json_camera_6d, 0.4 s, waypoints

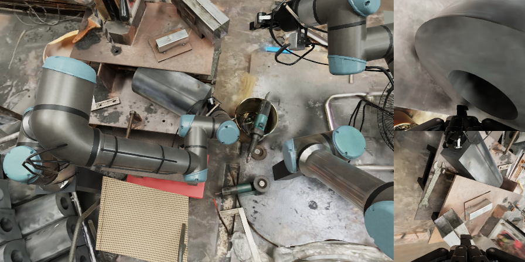R 173 -321 756, -56 -15 81, -83 11 -55, 0. L 57 -108 1084, -14 -38 91, -22 -89 -41, 0. Camera 1035, -1 -31 -95
{"right": {"position": [0.173, -0.321, 0.756], "rotation": [0.009, 0.982, 0.187, -0.826, 0.113, -0.552], "gripper": 0.000}, "left": {"position": [0.057, -0.108, 1.084], "rotation": [-0.965, 0.257, -0.045, -0.217, -0.887, -0.407], "gripper": 0.000}}

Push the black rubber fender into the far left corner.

{"right": {"position": [0.173, -0.321, 0.756], "rotation": [0.010, 0.983, 0.186, -0.825, 0.113, -0.553], "gripper": 0.000}, "left": {"position": [0.061, -0.106, 1.083], "rotation": [-0.965, 0.257, -0.046, -0.217, -0.887, -0.407], "gripper": 0.000}}
